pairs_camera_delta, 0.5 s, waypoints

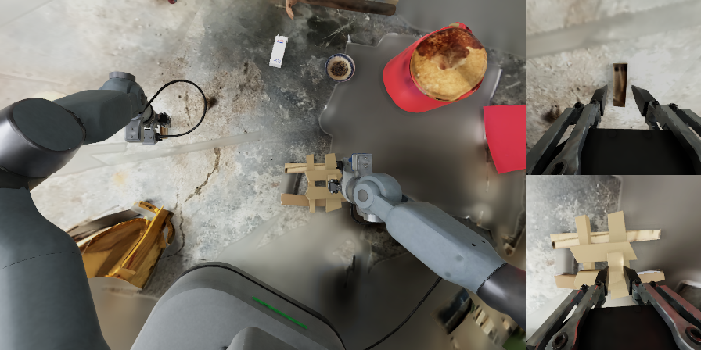R 224 27 952, -9 -4 99, 100 -2 9, 27. L -332 -161 1004, 1 5 100, -100 1 1, 43. Camera 1011, 0 -5 -100

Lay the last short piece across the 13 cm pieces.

R: position x=+0 y=+1 z=+2 rotation rx=+0.1 ry=+0.1 rz=+0.3 grip=+15 | L: position x=+0 y=-1 z=+1 rotation rx=+0.1 ry=-0.4 rz=+0.0 grip=-43
